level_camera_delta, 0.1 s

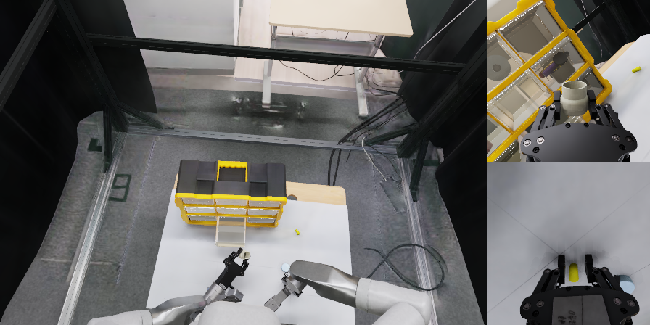R 210 1333 179, 0 100 0, -68 0 74, 24. L 25 1200 274, 60 -17 78, 70 59 -41, 33. Camera 1346, 2 87 49, 100 -2 0

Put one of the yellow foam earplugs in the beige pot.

R501499500500500500482 L500500500500500500467
